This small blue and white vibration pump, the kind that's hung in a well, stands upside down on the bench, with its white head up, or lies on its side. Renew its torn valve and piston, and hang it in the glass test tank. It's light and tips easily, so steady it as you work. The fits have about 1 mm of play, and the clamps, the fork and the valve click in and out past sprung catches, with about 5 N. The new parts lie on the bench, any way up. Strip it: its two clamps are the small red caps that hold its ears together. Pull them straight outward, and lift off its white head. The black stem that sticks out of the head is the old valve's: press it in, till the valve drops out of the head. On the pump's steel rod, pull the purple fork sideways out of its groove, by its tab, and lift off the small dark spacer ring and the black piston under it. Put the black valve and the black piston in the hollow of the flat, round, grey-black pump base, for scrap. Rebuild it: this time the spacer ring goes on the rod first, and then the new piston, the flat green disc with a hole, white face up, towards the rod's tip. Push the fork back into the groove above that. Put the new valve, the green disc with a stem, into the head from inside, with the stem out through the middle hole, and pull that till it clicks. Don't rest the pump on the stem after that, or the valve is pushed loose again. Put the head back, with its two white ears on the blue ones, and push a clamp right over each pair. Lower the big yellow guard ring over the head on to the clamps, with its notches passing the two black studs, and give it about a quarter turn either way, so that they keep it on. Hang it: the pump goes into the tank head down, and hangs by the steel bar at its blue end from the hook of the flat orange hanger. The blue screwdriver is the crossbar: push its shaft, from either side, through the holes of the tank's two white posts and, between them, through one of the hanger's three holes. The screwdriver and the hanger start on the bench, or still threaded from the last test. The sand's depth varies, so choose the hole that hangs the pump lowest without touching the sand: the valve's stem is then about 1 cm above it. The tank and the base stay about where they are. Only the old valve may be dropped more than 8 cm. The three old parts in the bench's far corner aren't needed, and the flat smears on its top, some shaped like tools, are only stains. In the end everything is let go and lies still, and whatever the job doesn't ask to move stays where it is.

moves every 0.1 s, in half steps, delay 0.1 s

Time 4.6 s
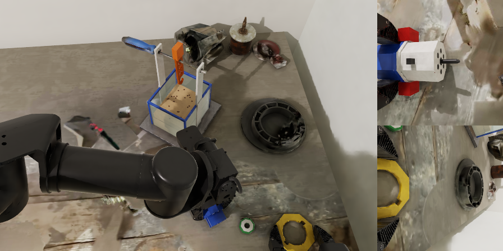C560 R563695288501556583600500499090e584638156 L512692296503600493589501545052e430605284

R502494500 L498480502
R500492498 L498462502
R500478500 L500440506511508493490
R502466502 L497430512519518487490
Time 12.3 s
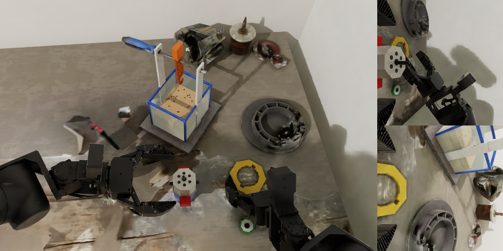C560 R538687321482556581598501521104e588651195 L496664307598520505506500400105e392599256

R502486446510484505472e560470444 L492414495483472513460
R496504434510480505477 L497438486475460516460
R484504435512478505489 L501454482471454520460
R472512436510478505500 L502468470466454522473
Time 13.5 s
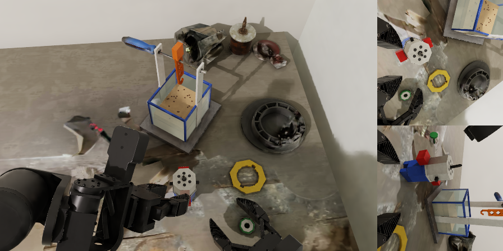C560 R517684295440528575579502562077e603642179 L492656293541584535588473462044e386583251

R443506514512480507500 L517540491458466531500
R455506519510484507500 L518542499458466533500
R467508520508488505500 L520544505458468533500
R477506515506492502500 L515532509470476526500
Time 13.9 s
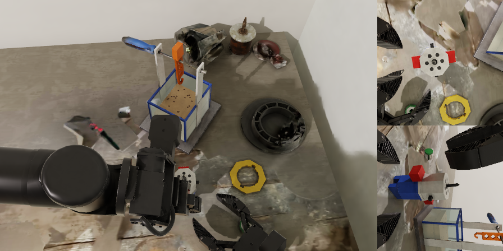C560 R507685298429519568569501572077e598646186 L495664291511599512599489494044e403583273

R485506509 L511522509481482517500e558496538
R492504503 L506510504491492507500e529494518
R494502502 L500504504
hold
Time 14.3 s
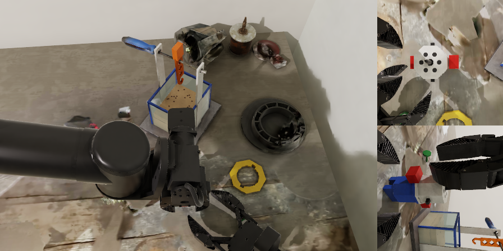C560 R504685299428517567568500574077e596647189 L497668292500600501600500505044e414584281

hold
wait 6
R489502513500498500500 L502512506500498500500
R480506525 L501524510
R468506536 L499540514
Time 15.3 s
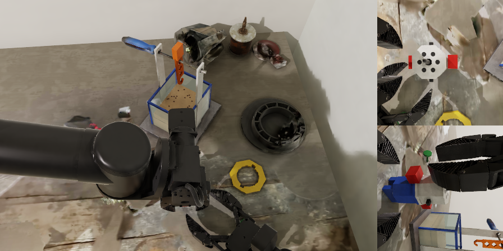C560 R502686301427518566567500574077e594648191 L497670293500600501600500505044e414584281

R459508539 L499550514
R462506534 L497546512
R470506528 L497536510
R483504513 L498520506
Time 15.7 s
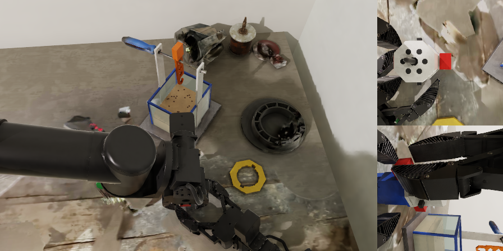C560 R495688308427518566567500574077e588651197 L497678296500600501600500505044e416587282

R494500504 L498508500
hold
hold
hold
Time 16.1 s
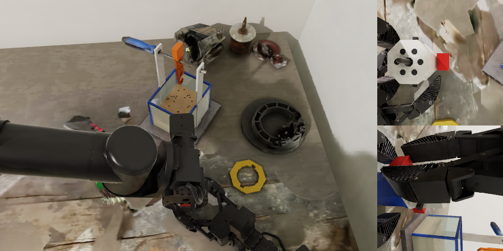C560 R494688309427518566567500574077e586652198 L497680296500600501600500506044e417588282

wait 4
R500498500
R500498500500500500460 L500500500500498500460
R500498500500500500460 L500500500500498500460
R500498500500500500460 L500500500500500500468
R500498500500500500460 L500498500500500500476
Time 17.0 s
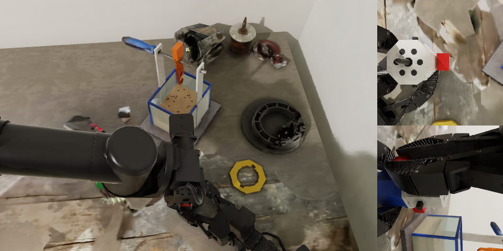C560 R494688309427518566567500574053e586652198 L497680296500600501600500506026e417588282

R500498500500500500460 L500498500498500500476
R500498500500500500460 L500500500498500500476
L501498488
L502498476502500500490
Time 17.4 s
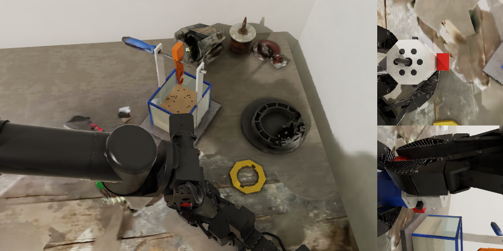C560 R494688309427518566567500574053e586652198 L496680296500600500600500506026e416588282

L502496468
L503492462
L488466467
L476444468
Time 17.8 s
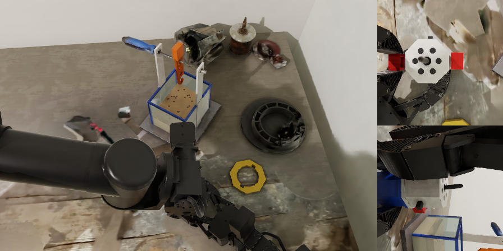C560 R494688309427518566567500574053e587652198 L496678290500600501600500506026e414588281

L440462468
L406492462
L392524495
L402538534
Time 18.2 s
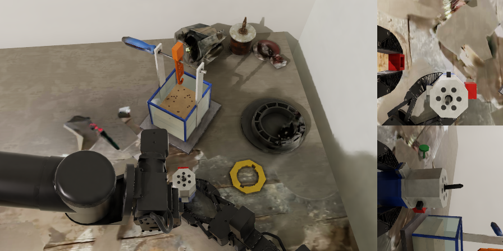C560 R494688309427518566567500574053e587652198 L482674284500600501600500505026e402586272

L427554571
L454566585
L477564569e528504530
L489556543e530506530
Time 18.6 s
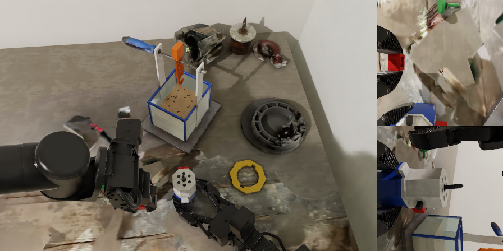C560 R494688309427518566567500574053e587652198 L470685297501600501600499506026e397586268

L497544520
L496540506
L498524498
Re508498507 L498506500
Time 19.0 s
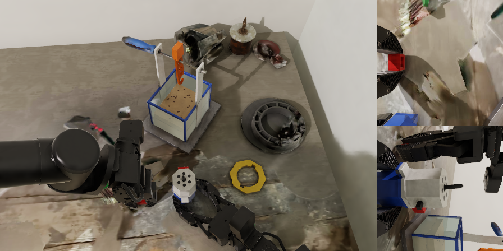C560 R494688309427518566567500574053e587652198 L469694301500600501600500506026e401588271

Re508498507
hold
hold
hold
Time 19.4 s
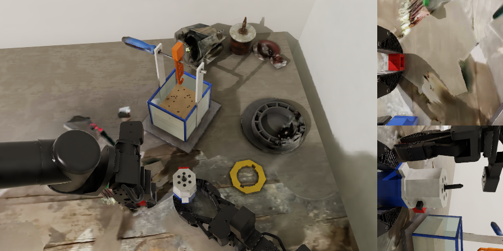C560 R494688309427518566567500574053e587652199 L469695301500600501600500506026e402588271

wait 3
L502500500498498500518
L502500500498498500518
L500500502500500500515
L500500500500502500506
hold
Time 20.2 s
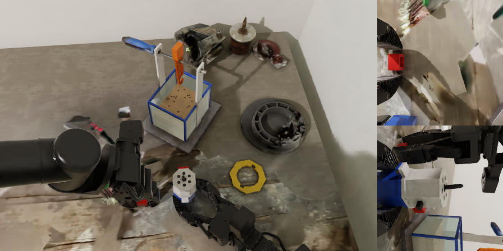C560 R494688309427518566567500574053e588652199 L469695301500600500600500506041e402588272

hold
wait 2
L500482500
L502466502
L499438522
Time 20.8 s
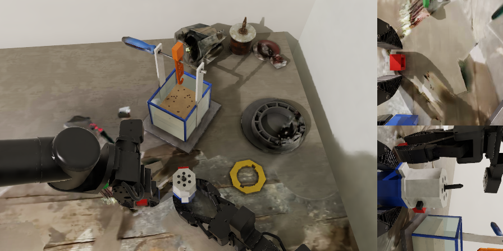C560 R494688309427518566567500574053e588652199 L469693301500600500600500506041e402587272

L493418540
L499416572
L508426591
L538440591
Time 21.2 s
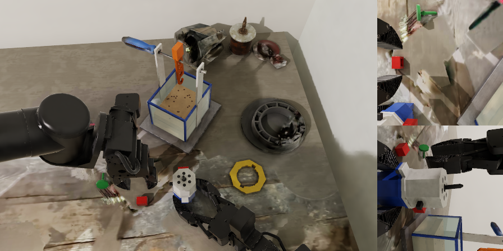C560 R494688309427518566567500574053e588652199 L469678311500600499600500505041e403582273

L561450584
L589468550
L602482527502498500500
L593502490
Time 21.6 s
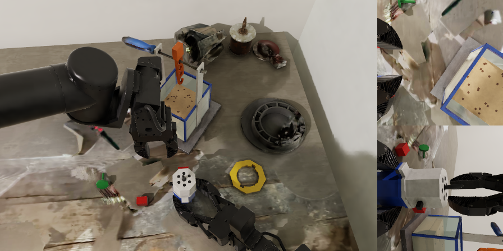C560 R494688309427518566567500574053e588652199 L483669325500600501600500506041e416578282

L572516471e533528516
L536538464e512540505
L516552469
L501550478
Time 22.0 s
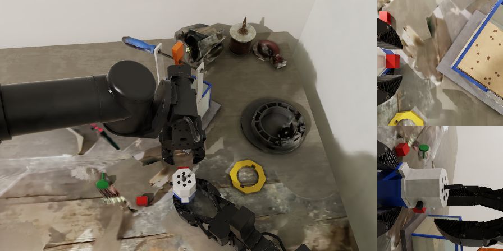C560 R494688309427518566567500574053e588652199 L496673321500600501600500506041e423582286

L499542482
L499526488
L499512492e496516498
L498504496e496512498
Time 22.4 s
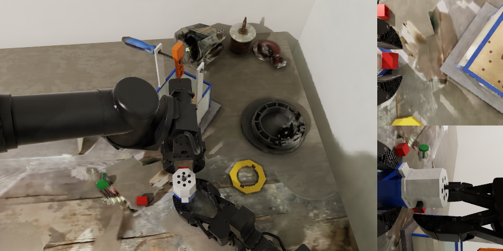C560 R494688309427518566567500574053e588652199 L496679318500600501600500506041e423586285

L498502496
hold
hold
L498500498500498500500
L498500496
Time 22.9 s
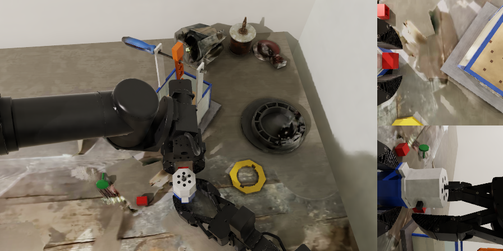C560 R494688309427518566567500574053e588652199 L496680318500600501600500506041e423587285

hold
hold
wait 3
L498500500500498500500
L498500500500498500460
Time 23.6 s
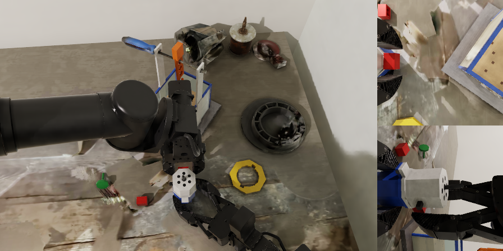C560 R494688309427518566567500574053e588652199 L495680317500600501600500507041e422587285

L500500500500498500460
L500500500498500500470
L500500500498500500476
L502500500500500500476
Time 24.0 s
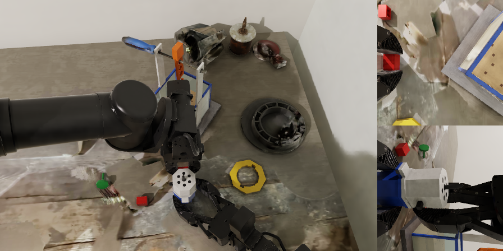C560 R494688309427518566567500574053e588652199 L495680318500600500600500508026e422587285

L502500500500500500476
L501500510
L501500520
L500498530
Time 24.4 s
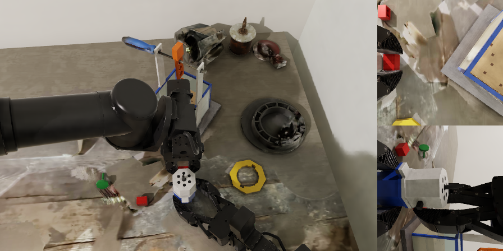C560 R494688309427518566567500574053e587652199 L495680318500600500600500508026e423587285

L498494534e510512503
L490474527504498498490e490504495
L485458521508498497490
L448488533512498501490
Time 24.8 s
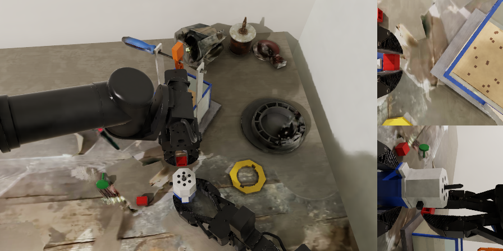C560 R494688309427518566567500574053e588652199 L493677324500600502600499509026e422588285

L419528545514496507490
L420558495498498506490
L440566442484504501490
L468562440486504497490
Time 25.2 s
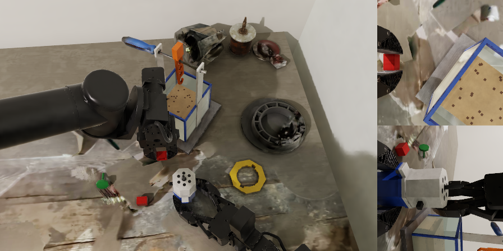C560 R494688309427518566567500574053e588652199 L480682327498600505600501509026e415589281

L487556459492502497490
L497548478
L497542492
L500522498
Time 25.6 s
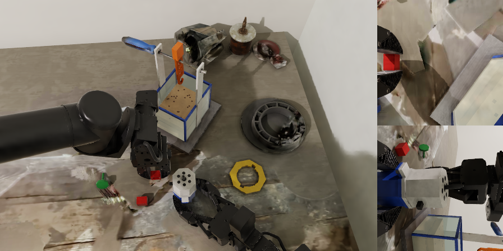C560 R494688309427518566567500574053e588652199 L477693320500600501600500508026e413592279

L500508498
hold
hold
L502502498500500500518
L502502498500500500518
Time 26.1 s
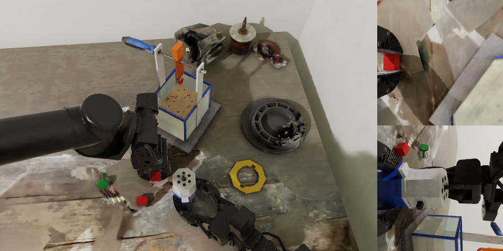C560 R494688309427518566567500574053e588652199 L477694320500600500600500508026e413593279

L500502498500500500515
L500502498500500500506
hold
hold
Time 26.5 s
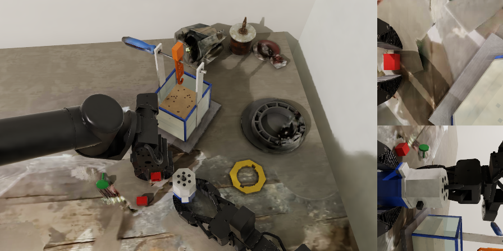C560 R494688309427518566567500574053e588652199 L477694320500600501600500508041e413593279

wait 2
L500482500
L500462500
L489428517501506490531
L476406530501510480531
L467390538510520475523
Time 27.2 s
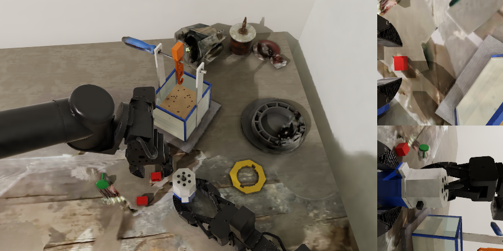C560 R494688309427518566567500574053e588652199 L475685320504600499600496504057e410589277

L472384526516532471508
L499390492526542478500
L524398464533546484500
L557414432535550490500
